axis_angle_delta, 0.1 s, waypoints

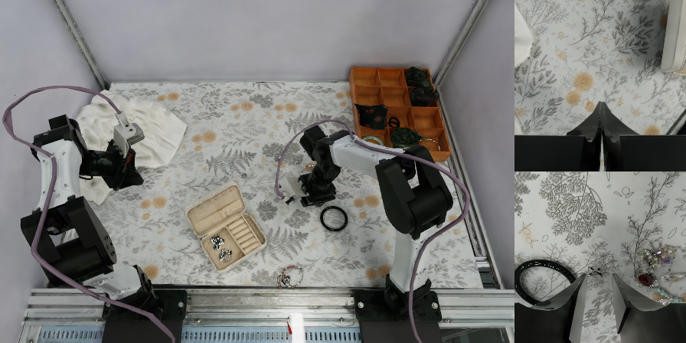R 284 -132 23, -16 27 -95, 91 41 -4, 27. L 277 326 167, 35 -62 -70, -75 -63 19, 0. Camera -180 10 971, 51 2 -86, 1 -100 -2

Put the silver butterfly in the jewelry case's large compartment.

right position: 0.3 0.2 0.3; rotation: 0.50 -0.85 0.17 1.0; gripper: 2.7
left position: 0.0 0.0 0.1; rotation: 0.78 -0.45 -0.43 0.2
